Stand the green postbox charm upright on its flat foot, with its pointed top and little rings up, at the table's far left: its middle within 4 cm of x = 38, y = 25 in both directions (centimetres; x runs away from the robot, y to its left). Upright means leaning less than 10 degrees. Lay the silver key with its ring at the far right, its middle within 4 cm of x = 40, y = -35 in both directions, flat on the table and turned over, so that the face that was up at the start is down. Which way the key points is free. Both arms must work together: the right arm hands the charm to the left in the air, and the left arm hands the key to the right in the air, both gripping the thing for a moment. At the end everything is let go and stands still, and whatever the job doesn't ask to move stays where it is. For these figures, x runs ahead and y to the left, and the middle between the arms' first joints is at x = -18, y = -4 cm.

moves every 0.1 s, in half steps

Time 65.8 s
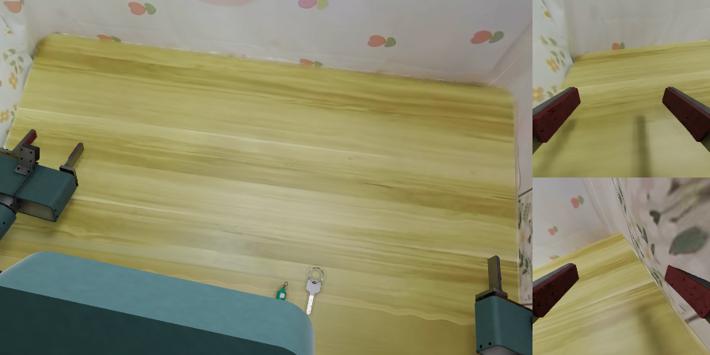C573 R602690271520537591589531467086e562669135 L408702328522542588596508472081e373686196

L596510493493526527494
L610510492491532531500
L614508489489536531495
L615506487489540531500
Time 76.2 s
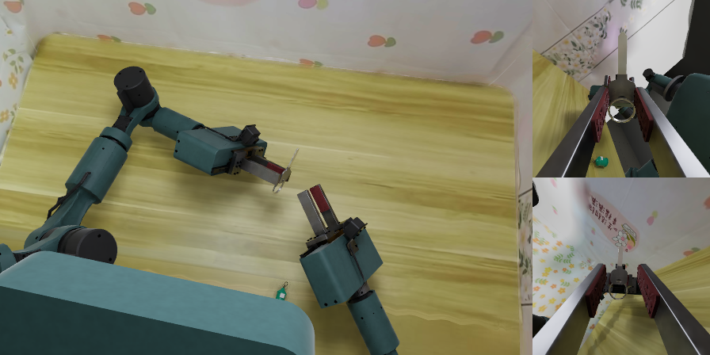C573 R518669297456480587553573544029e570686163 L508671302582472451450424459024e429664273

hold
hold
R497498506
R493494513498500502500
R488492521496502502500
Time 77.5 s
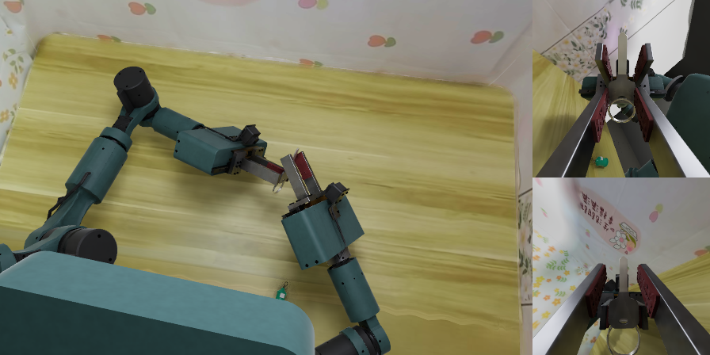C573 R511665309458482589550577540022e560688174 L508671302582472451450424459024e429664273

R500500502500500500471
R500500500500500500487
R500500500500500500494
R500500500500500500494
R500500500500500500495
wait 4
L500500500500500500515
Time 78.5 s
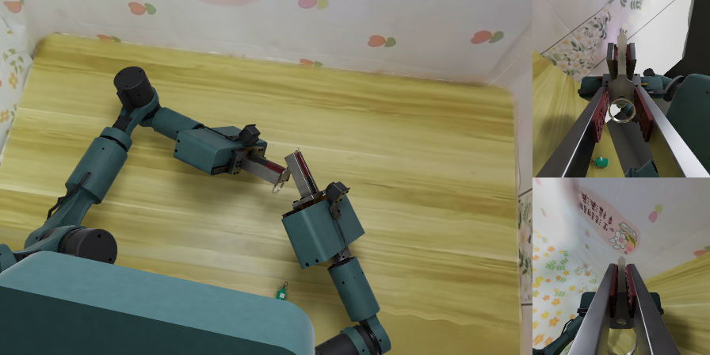C573 R512665309458482589551577539007e560688174 L508671302582472451450424459026e429664273

L500500500500500500515
L500500500500500500509
hold
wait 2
R502502496 L493502505
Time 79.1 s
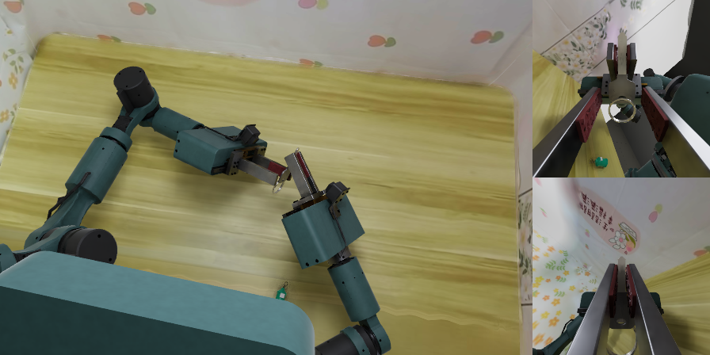C573 R512665309458482589551577539007e560688174 L508671302582472451450424459038e429664273

R503502492 L485504508
R516512498495502494494 L475506513502500500500
R527520505493504491494 L464510520506500499500
R545534521488508483494 L456508523514502500500
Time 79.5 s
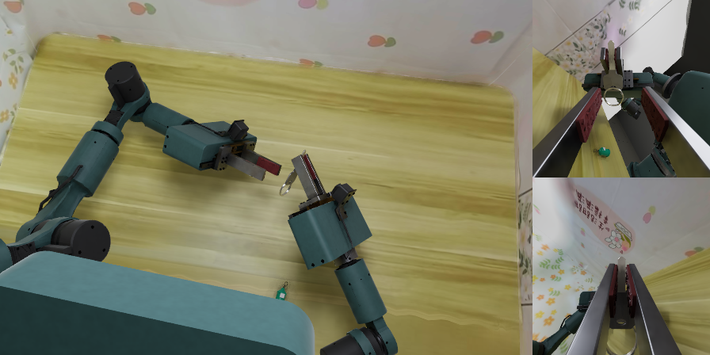C573 R516668310459488590555576535007e561688174 L502673305582473449449426457038e425664276

R558546536483512474494 L451506526523502503500
R572554550478516468494 L450502524535502504500e462506522
R581560561472518465494 L454496517543504503500e464506520
R587558561470516465494 L463494514539506504500
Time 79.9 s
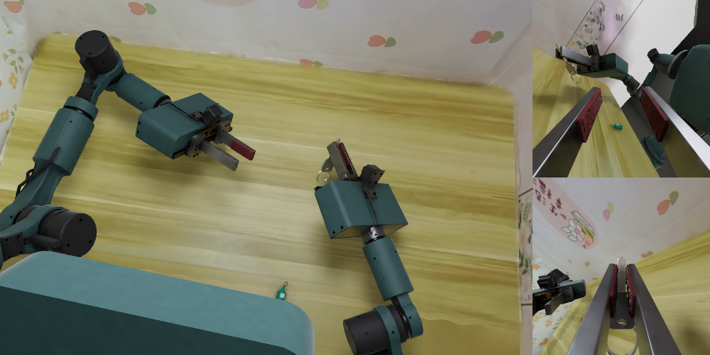C573 R532681321470515594576564514007e561690182 L492672309581489443449438440038e418664281

R591554558470516465494 L473494511535504504500
R595552556466516466494 L483496508525502503500
R596550551464514466494 L489498505516502502500
R600546547464510466494 L494498503508500503500
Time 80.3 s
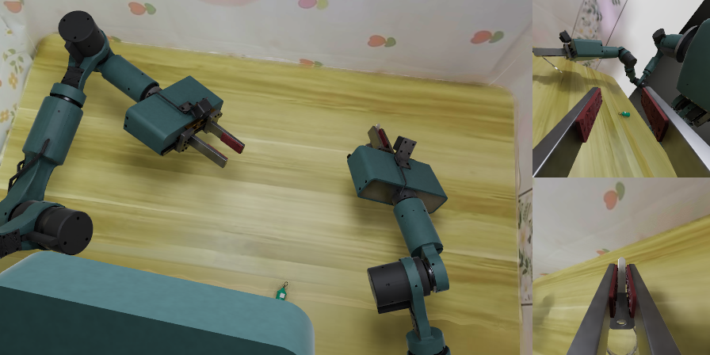C573 R553693332488546588590542491007e566690201 L488671311580501441450448431038e417664282

R604546545462510466494 Le486506504
R605542540460508466494 Le483506506
R607538536460506468494
R592536530467504474494
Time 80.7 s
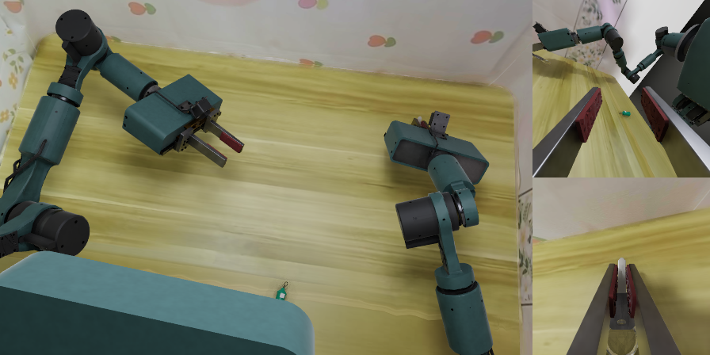C573 R575704341507571571597513478007e577686222 L488671311580502441450448431038e415665283

R575536522471502477494
R550534512480502484494
R529528509489502491494e529486521
R512522503496500496494e525494507 Le487502506
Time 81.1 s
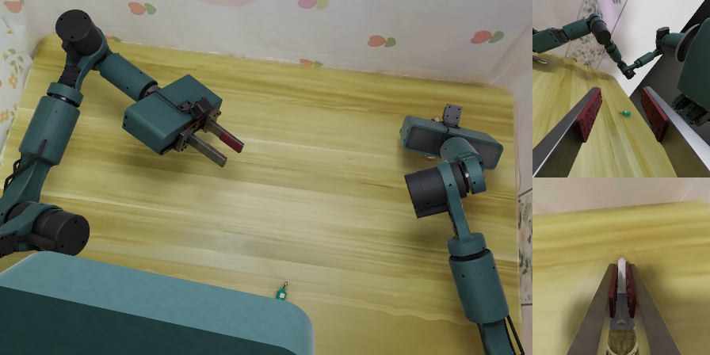C573 R584711343515578561597500476007e582682230 L488671311580502440450448431038e415665283

R506514501 Le485502506
R500508500
hold
hold
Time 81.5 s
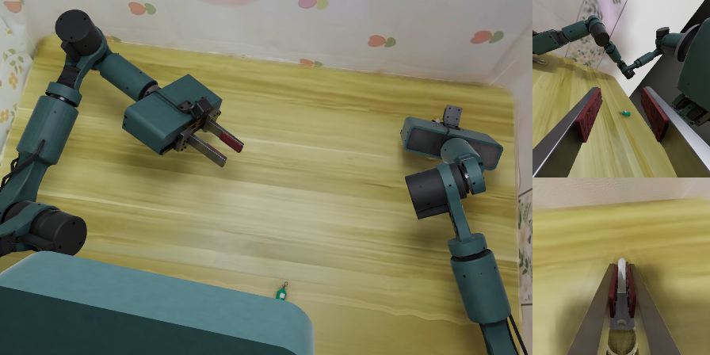C573 R584712343515578561597500476007e583682230 L488671311580502440450448431038e414665283

hold
R500504500
R500506500
R500506500
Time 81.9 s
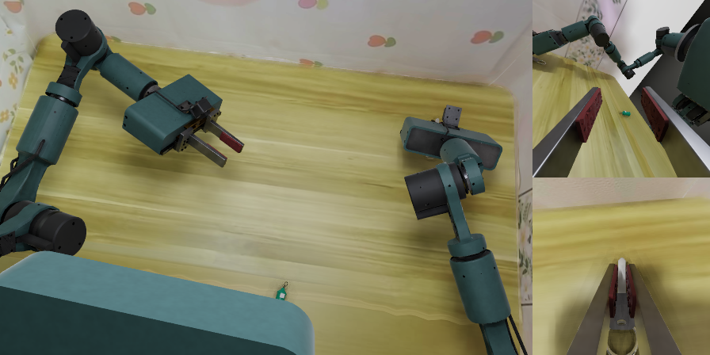C573 R584712344515578561597500476007e583682230 L488671311580502440450448431038e413666283

R500506500
R500500500
R500500500
hold
hold
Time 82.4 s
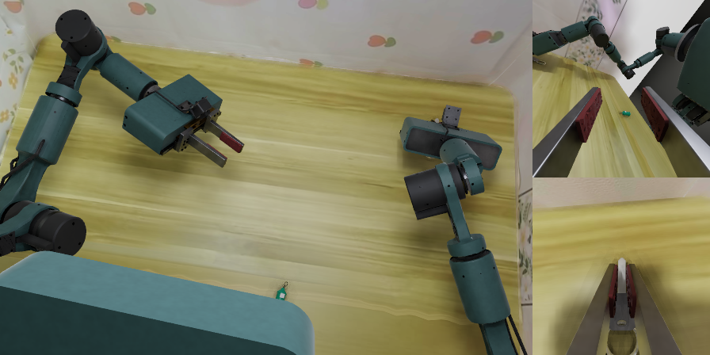C573 R584713344515578561597500476007e583682230 L488671311580502440450448431038e413666283

R500500500500500500514
R500500500500500500514
R500502500500500500506
hold
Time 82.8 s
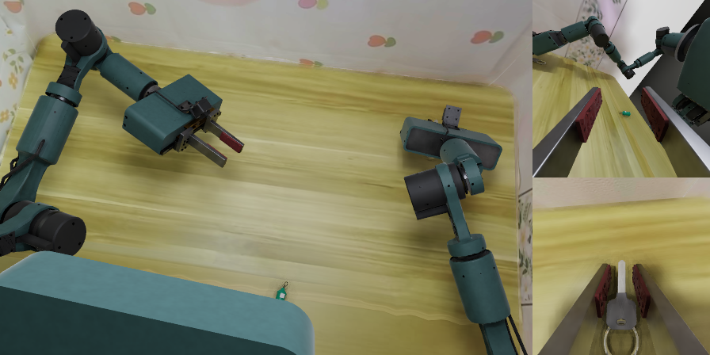C573 R585713344515578561597500476020e583682230 L488671311580502440450448431038e413666283

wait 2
R500492500
R498484500
R491478489498498502505
R482472480496498502505
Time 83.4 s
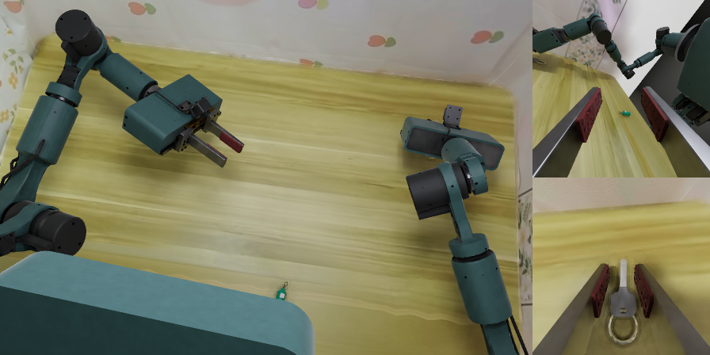C573 R583709342514579560597500476024e583682230 L488671311580502440450448431038e413666283

R461478460493496505506
R445484442489492507505
R431494427487492508506e490510479
R420502416485492508505e483512474
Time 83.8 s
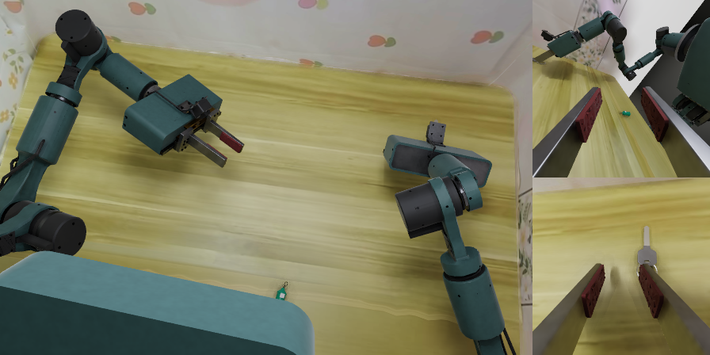C573 R571707328507584553598503481033e580684227 L488671311580502440450448431038e413666283

R419502410483492508506
R419500410483492508505
R417498411483494506506
R417496411480496504505
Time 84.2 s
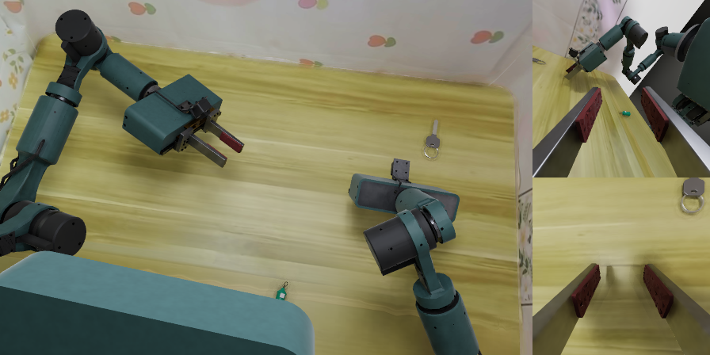C573 R553707308501591541599506485043e571686222 L488671311580502440450448431038e413666283

R417494411480496504506
R417492411480498504505
R417490411480500502500
R419488410480502502500
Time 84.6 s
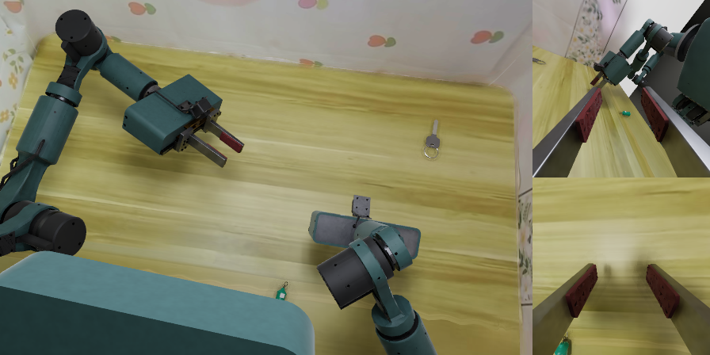C573 R535705289498596526599506484048e557685218 L488671311580502440450448431038e413666283

R419484410480504500500
R419482410480504500500
R419480410480506500500
R419480410480506500500
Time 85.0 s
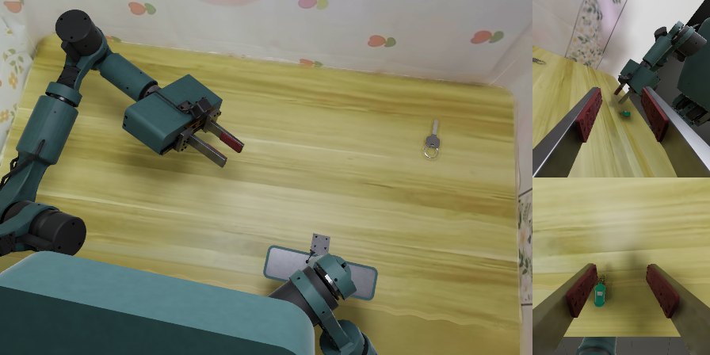C573 R518701269499599511598503479048e542681212 L488671311580502440450448431038e413666283

R431480421482506500500
R442482434484508498500e436470465
R459486454488506499500e450476471
R472490469492502501500
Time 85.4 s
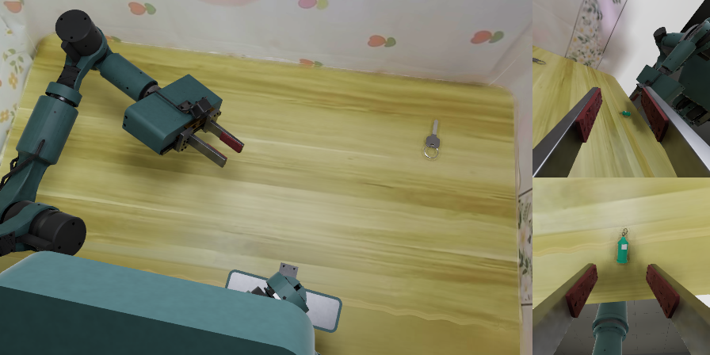C573 R507698256500600500597500475048e530675206 L488671311580502440450448431038e413666283

R488496487
R496498498
hold
hold
hold
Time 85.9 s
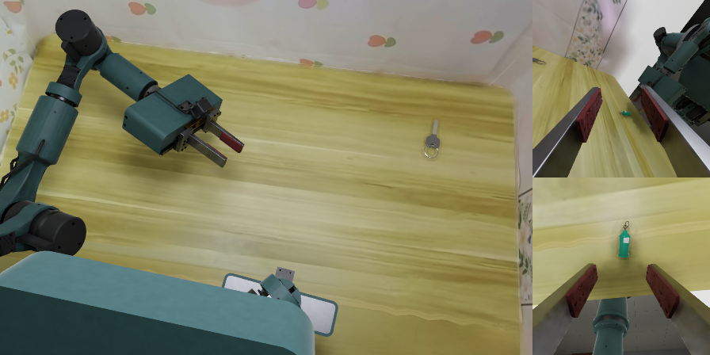C573 R506698255500600499597500475048e529675205 L488671311580502440450448431038e413666283

R502510500500502500492
R502518500500504500492
R502530500502504500492
R502540500502504500494
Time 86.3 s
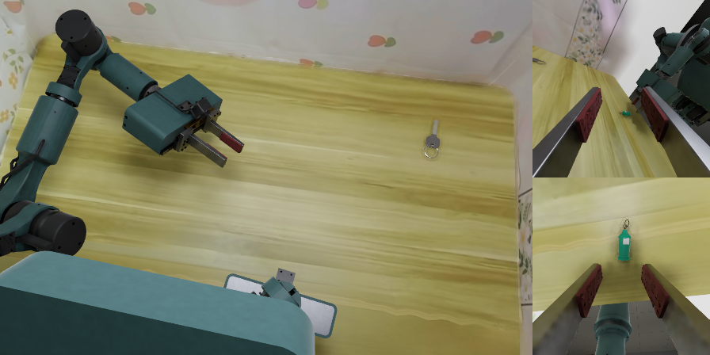C573 R506702255500600500596500472037e531677203 L488671311580502440450448431038e413666283

R504546498500504500500
R504550498500504500500
R502542498
R500532498
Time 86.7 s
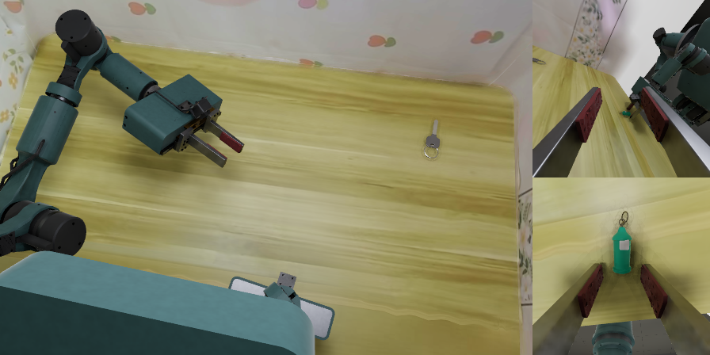C573 R506712255500600500595500470036e534679199 L488671311580502440450448431038e413666283

R500522500
R502514500
R500506500
hold
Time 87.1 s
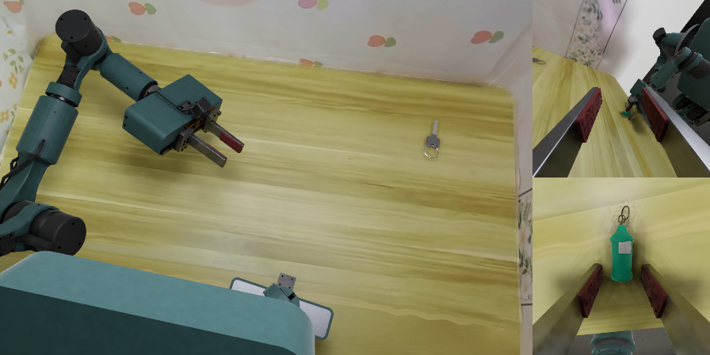C573 R507714255500600500595500470036e535680198 L488671311580502440450448431038e413666283

hold
hold
R500500500500502500464
R500500500500502500464
R500500500500500500481
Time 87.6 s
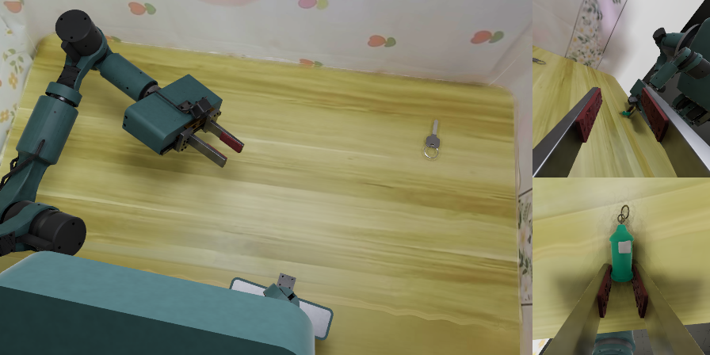C573 R507714255500600500595500469018e535680198 L488671311580502440450448431038e413666283

R500500500500500500483
R500500500500500500483
R500500500500500500483
R500492500 L498500500
R500484500 L496500502
R497474510504496502490 L494500503
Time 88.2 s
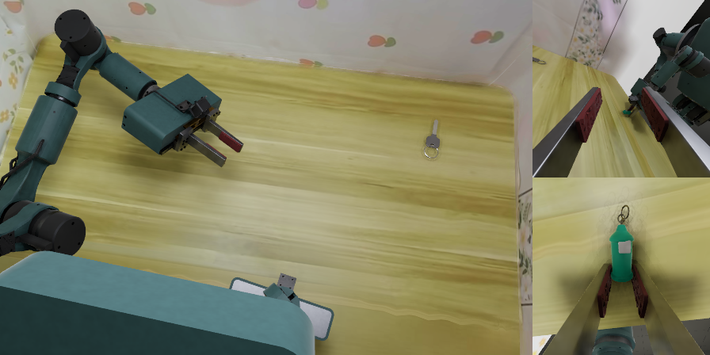C573 R507712255500600500595500470018e535680199 L488672311580502441450448430038e413666283

R494466521509492505490 L492498503
R488460540517484510490 L492498503
R482456556524476513490 L492498501
R476456573532470518490 L492500501e485502506
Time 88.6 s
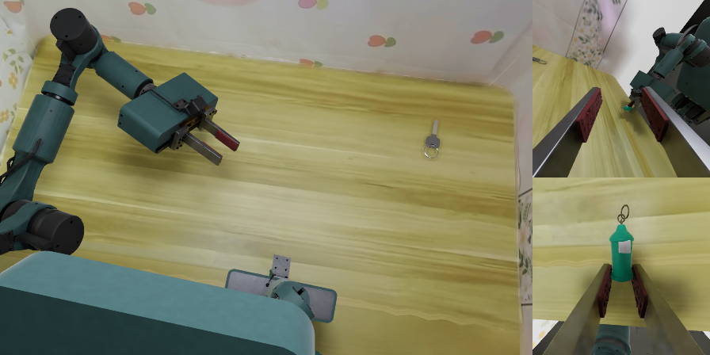C573 R503703265490598515598513485018e537680204 L486671311580502440450448430038e412666283

R476458587541466522490 L492500503e483502508
R476454589543464521490 L490500503
R474450590541462522490 L492500501
R474444588541464522490 L492500501
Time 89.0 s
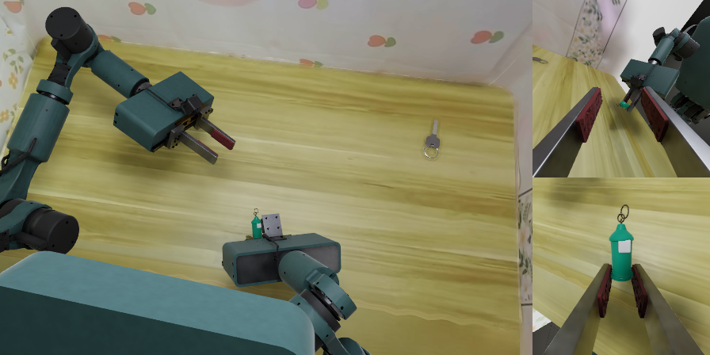C573 R497692285466586538594528521018e547683211 L485671312580502441450448430038e410666284

R476438587543464521490 L492498503500502498500
R478444573536468516490 L492498503
R485450560530474513490e571500554 L492498503
R489462542521482510490e572498552 L492500503
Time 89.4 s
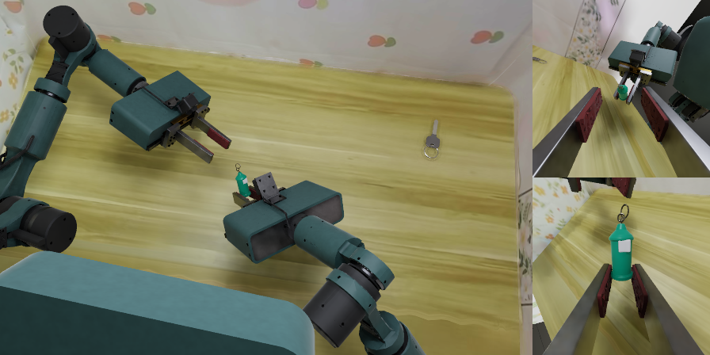C573 R492680299446569549582530548018e558684220 L483671312580502440449448431038e409666285

R495476527513490505490 L494500501e486504502
R497490512506494503490 Le488504501
Re515500508
Re513498509
